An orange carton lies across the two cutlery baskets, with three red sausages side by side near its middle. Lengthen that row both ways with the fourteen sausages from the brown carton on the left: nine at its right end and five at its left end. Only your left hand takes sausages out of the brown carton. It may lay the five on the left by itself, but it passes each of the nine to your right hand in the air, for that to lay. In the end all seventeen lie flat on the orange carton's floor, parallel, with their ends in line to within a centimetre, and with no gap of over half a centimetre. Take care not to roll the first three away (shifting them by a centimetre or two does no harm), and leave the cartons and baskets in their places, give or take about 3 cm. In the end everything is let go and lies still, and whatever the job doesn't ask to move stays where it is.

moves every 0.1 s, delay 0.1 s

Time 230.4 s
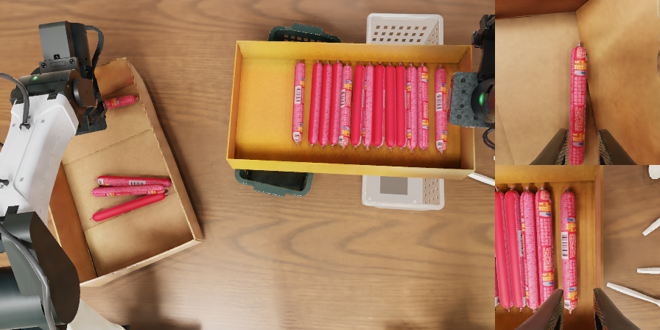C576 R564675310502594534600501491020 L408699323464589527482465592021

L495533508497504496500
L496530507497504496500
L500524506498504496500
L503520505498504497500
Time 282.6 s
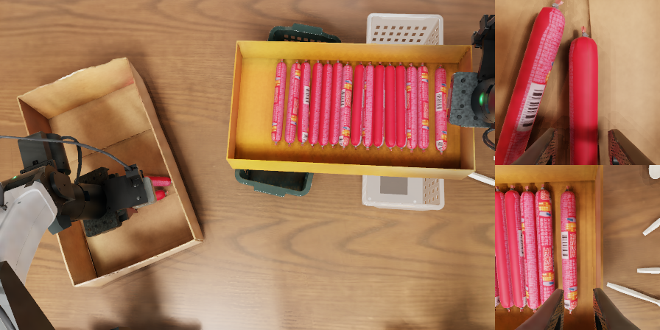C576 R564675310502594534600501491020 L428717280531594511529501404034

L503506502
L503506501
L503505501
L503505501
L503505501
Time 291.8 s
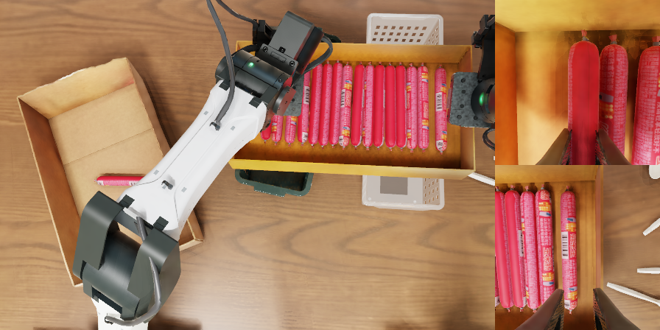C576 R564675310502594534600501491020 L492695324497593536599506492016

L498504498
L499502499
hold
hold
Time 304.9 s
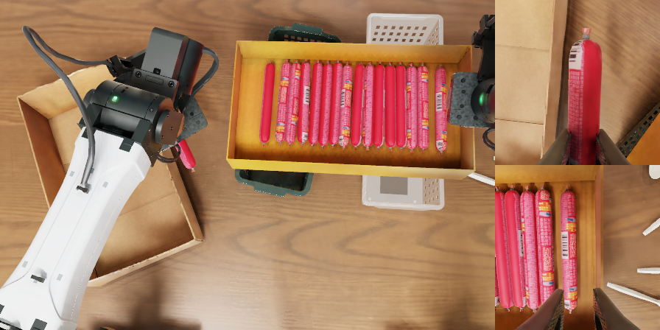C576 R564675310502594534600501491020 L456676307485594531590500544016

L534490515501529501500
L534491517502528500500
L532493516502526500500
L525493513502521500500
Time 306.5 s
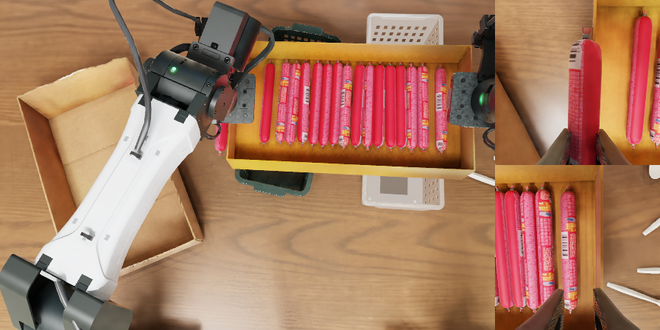C576 R564675310502594534600501491020 L476677315499595532600503494016

L506490505503501498500
L506490504503501498500
L505493503502501498500
L504496501
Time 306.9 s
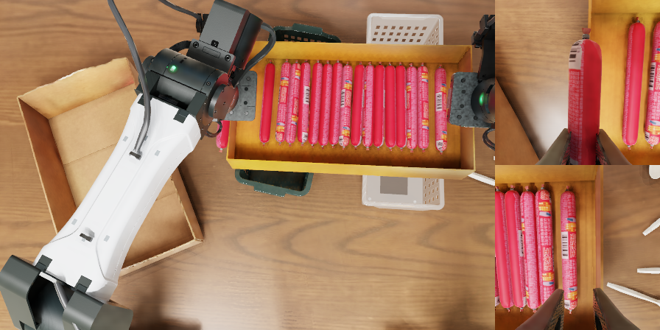C576 R564675310502594534600501491020 L477675316500594534600503493016

L502497501
L501498501
hold
hold
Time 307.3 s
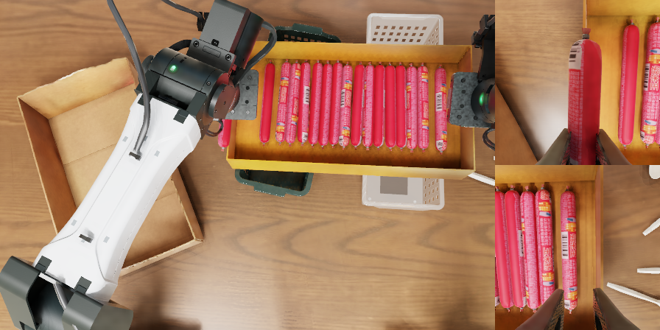C576 R564675310502594534600501491020 L477675316501594534600502493016

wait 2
L509508508503500500500
L519516516505500500500
L520522515503499502500
L512533510498497504500
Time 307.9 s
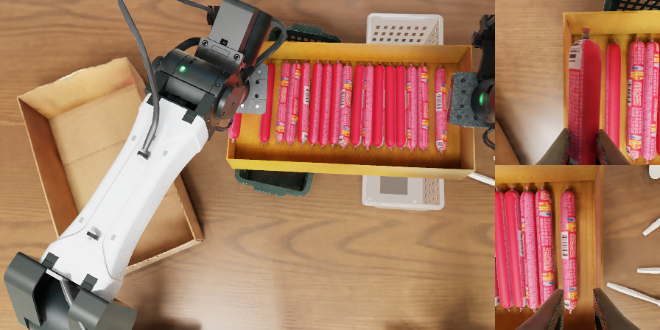C576 R564675310502594534600501491020 L483676319504592539600500490016

L504533510498496505500
L501529510499495505500
L499522507499496504500
L498519504498496504500
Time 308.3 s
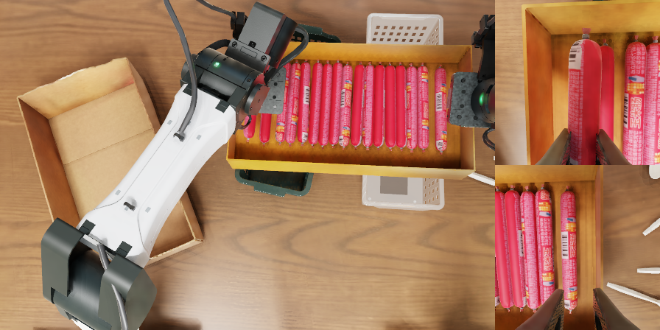C576 R564675310502594534600501491020 L487686322501593537599503490016

L497517504498496503500
L497516503499497503500
L497515503499497503500
L496513501499497503500
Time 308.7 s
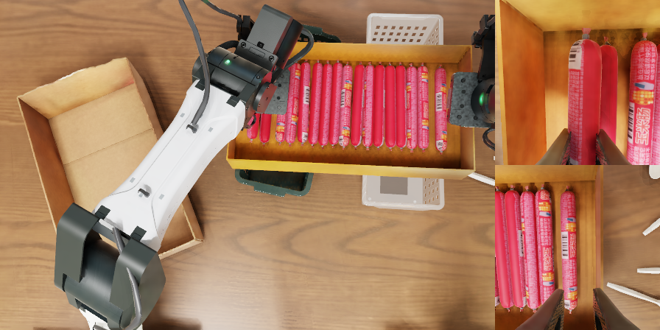C576 R564675310502594534600501491020 L487690323499594535599504490016

L495514500498497503500
L496513501498497503500
L496514501499497503500
L496513501499497502500
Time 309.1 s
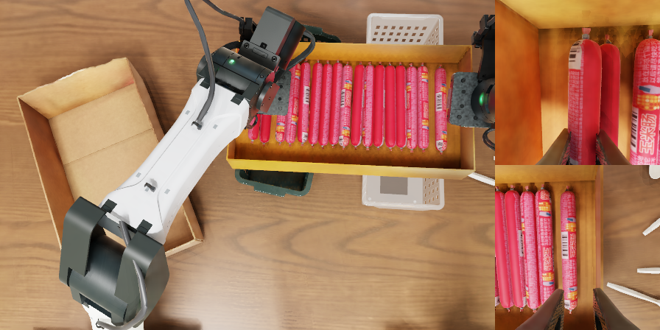C576 R564675310502594534600501491020 L487693323498594534599505490016

L496509501499497502500
L495508499499497502500
L495508499499497502500
L495507499499497502500
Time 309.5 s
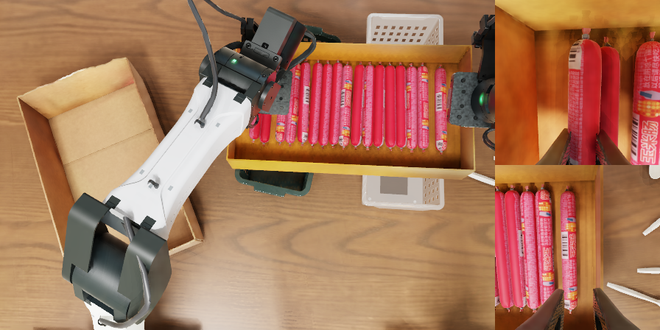C576 R564675310502594534600501491020 L488694324498594534599505490016

L495507499499497502500
L495507499499497502500
L496507498499498502500
L497507498
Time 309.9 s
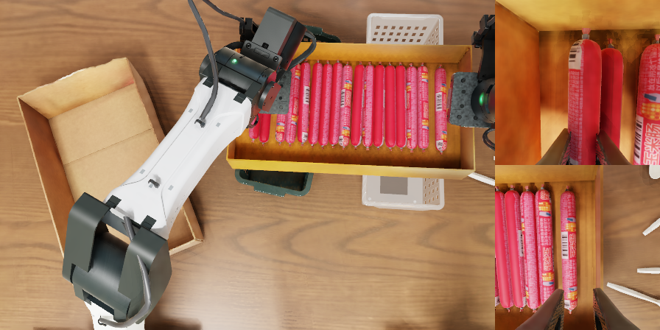C576 R564675310502594534600501491020 L487694324497594534600506492016

L498506498
L500505497
L500505497
L501504497
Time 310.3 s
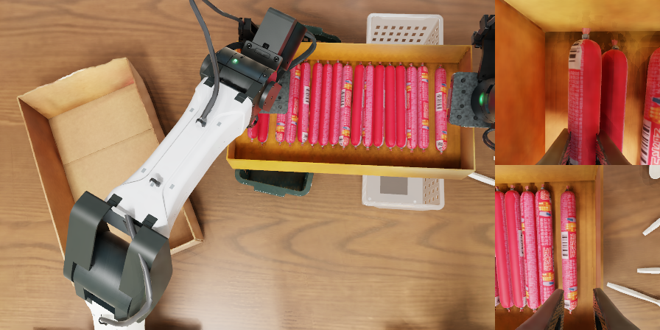C576 R564675310502594534600501491020 L486695325495594535600508494016

L501504497
L501504497
L500504497
L500504497
L501503497
hold
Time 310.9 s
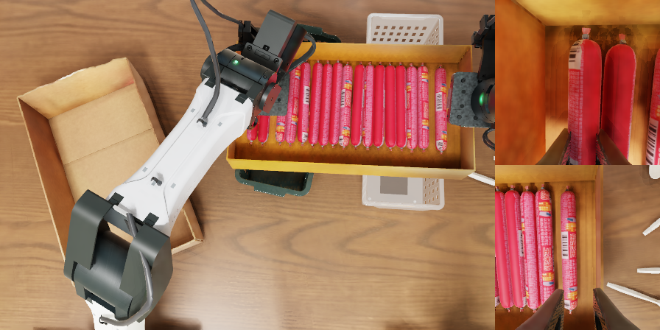C576 R564675310502594534600501491020 L486697324495594533599508493016

L501492503
L501491503
L501491503
L501492503
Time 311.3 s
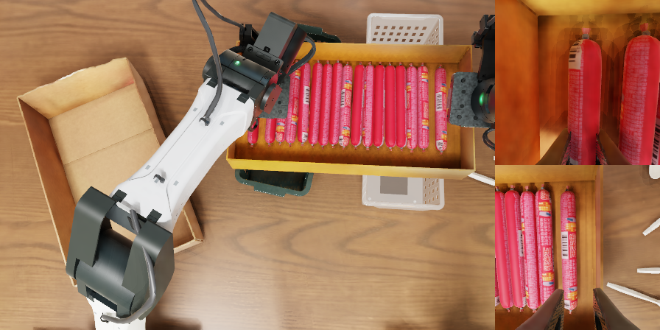C576 R564675310502594534600501491020 L486698323495595531599508493016

L501492503
L501492503502500499514
L501492503502500499505
L501492502
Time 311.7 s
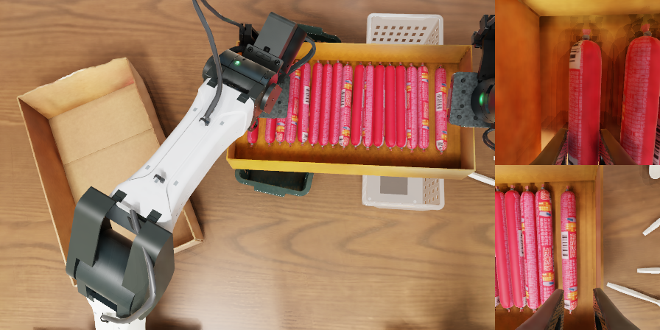C576 R564675310502594534600501491020 L486698323495595532599508493023

L501493502501500499495
L501493502
L500494502
L500496500
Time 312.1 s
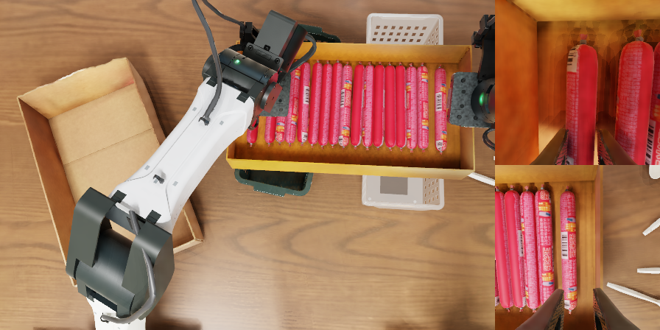C576 R564675310502594534600501491020 L487697324496595532600507493020

L500498496499500501500
L501499492498500502500
L504499494
L507498497501500500500
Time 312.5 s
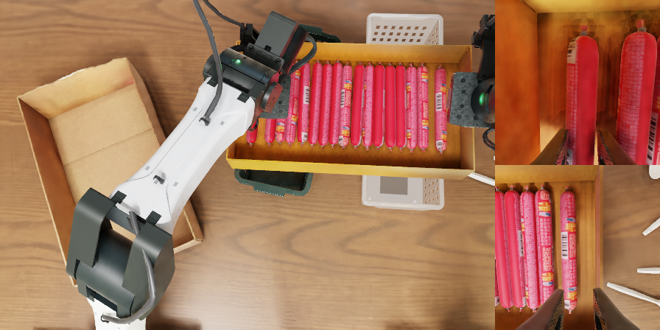C576 R564675310502594534600501491020 L487697322495595530599508492020

L506496500
L504495500503499499500
L503487501504499498500
L503479501506499498500
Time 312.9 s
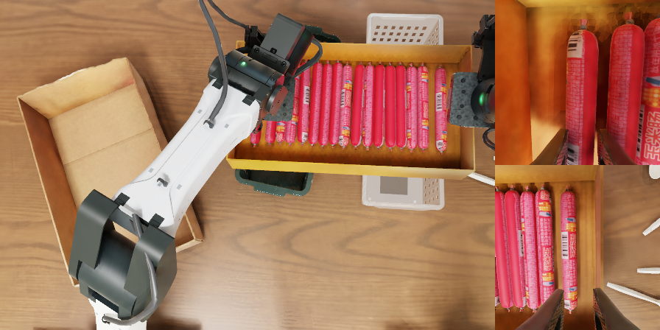C576 R564675310502594534600501491020 L488696321495595531599508492020

L502467500507499496500
L500458499508499495500
L487452488506500492500
L476449478503500490500
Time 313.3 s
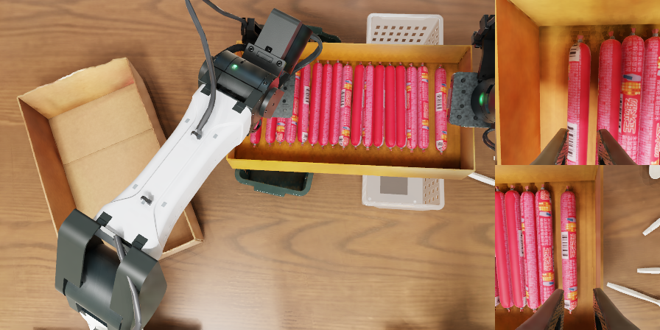C576 R564675310502594534600501491020 L489686321500593537600504492020

L478467479501501493500
L484492487498501497500
L494515493495502501500
L496524494493501503500
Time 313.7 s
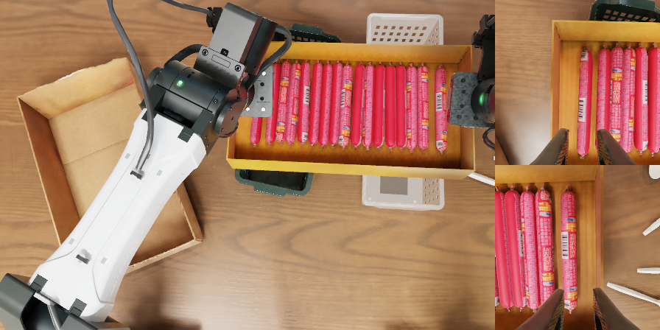C576 R564675310502594534600501491020 L484670317509589544600494492020

L495522496494501503500
L494522496494501503500
L495519497495500503500
L496514500497500502500
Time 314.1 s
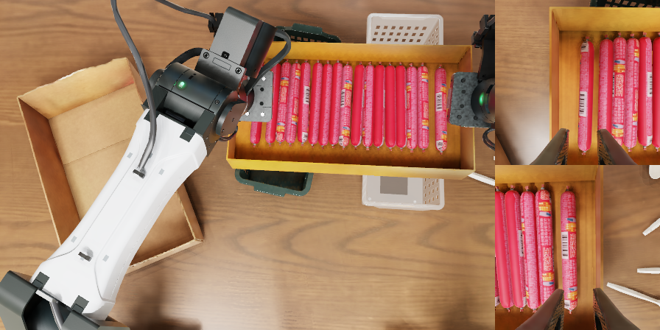C576 R564675310502594534600501491020 L484672316508591541599495491020

L498510500
L499505501
hold
hold
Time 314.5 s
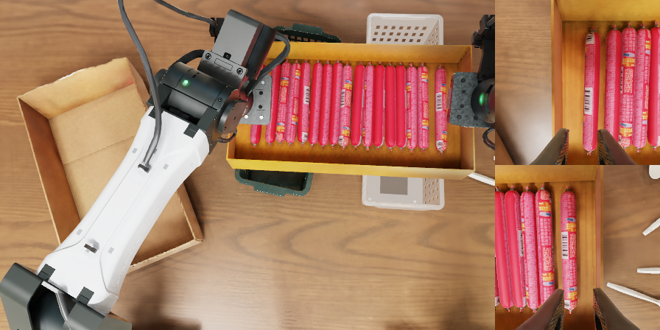C576 R564675310502594534600501491020 L483675315507592538600496491020

L500499502
L501498501
L501499501
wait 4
R500513507499500500480 L502511509500500500480
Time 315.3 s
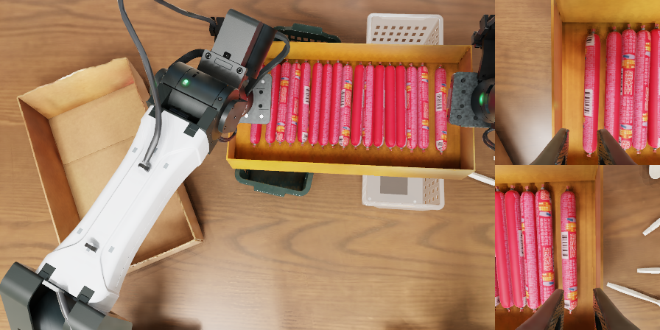C576 R564675310502594534600501491020 L483675316507592539600496491020

R500525515498500500480 L503522519500500500480
R500533517496500500500 L503529521
R500539509492500500500 L500532512496499502500
R499535503491500500500 L500526505495500502500
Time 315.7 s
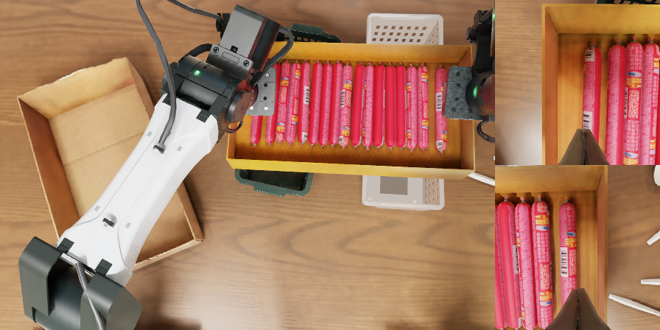C576 R564681315502595533600501491000 L484683321506592539600496492000

R499530500492500500500 L500521501495500502500
R499526500493500500500 L500519500496500502500
R499522500494500500500 L499516501496500502500
R499520500495500500500 L499513500497500502500
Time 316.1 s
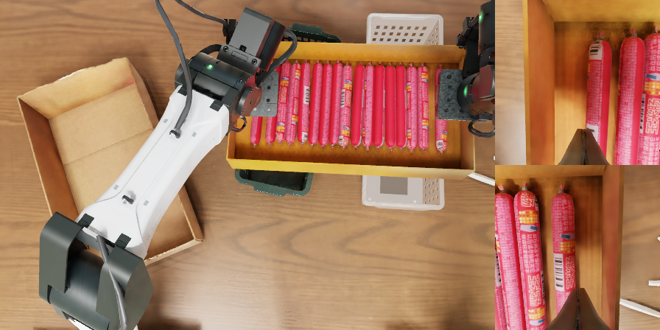C576 R564689315502597525600501491000 L484690322504594534600499492000

R499516500496500500500 L500510500
R499514500497500500500 L500507501
R499514500497500500500 L500507500498500501500
R499515500496500500500 L500510499
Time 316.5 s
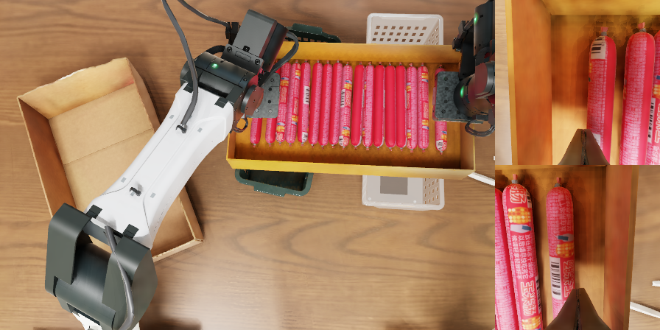C576 R564692315502597522600500491000 L485693322503595532600499492000

R499517499496500500500 L500511499497500501500
R499514500497500500500 L500508499
R499510500 L500504499
R499509499 L500502500
